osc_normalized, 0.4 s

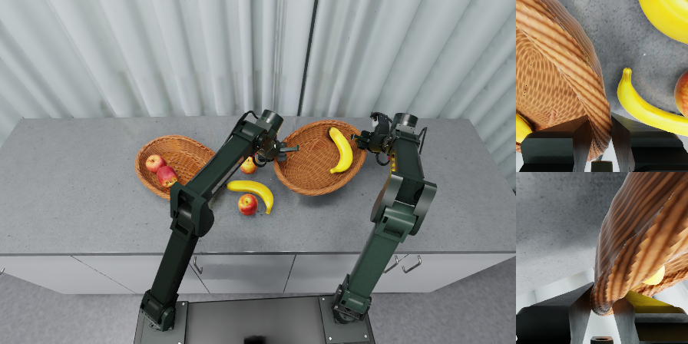R 514 -386 140, 68 26 -68, 4 92 39, 16. L 458 -101 138, 34 -39 -85, 21 92 -34, 15. Camera -115 -13 886, 57 -2 -82, -4 -100 -1

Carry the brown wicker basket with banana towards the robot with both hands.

[0.002, 0.002, -0.001, 0.000, 0.000, 0.000, 1.00, 0.003, 0.002, -0.002, 0.000, 0.000, 0.000, 1.00]
